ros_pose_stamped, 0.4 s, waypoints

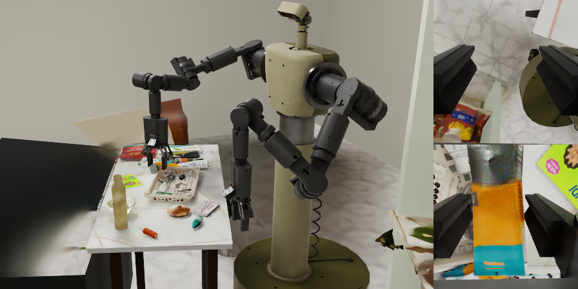R 520 -178 74, 1 0 -100, 79 -61 1, 47. L 407 407 98, -3 -3 -100, -1 -100 4, 53. Camera 952 1674 853, -33 -88 -34, -94 35 0
right_pose: {position: {x: 0.5202, y: -0.1783, z: 0.0740}, orientation: {x: 0.898, y: 0.441, z: 0.002, w: 0.002}}
right_gripper: {position: 0.0472}
left_pose: {position: {x: 0.4069, y: 0.4065, z: 0.0983}, orientation: {x: 1.000, y: -0.006, z: -0.014, w: 0.018}}
left_gripper: {position: 0.0530}

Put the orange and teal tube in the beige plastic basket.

right_pose: {position: {x: 0.4745, y: -0.0861, z: 0.0651}, orientation: {x: 0.854, y: 0.520, z: 0.002, w: 0.001}}
right_gripper: {position: 0.0413}
left_pose: {position: {x: 0.4071, y: 0.4064, z: 0.0982}, orientation: {x: 1.000, y: -0.005, z: -0.014, w: 0.018}}
left_gripper: {position: 0.0545}
